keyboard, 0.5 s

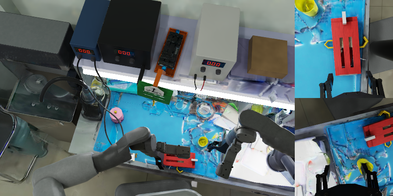R 286 1015 163, -11 98 -15, -93 -5 37, 68. L 70 1057 157, 34 94 -4, -10 -1 -99, 71. Camera 1163, 0 93 37, 100 0 0

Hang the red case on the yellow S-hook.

L> d5 f14
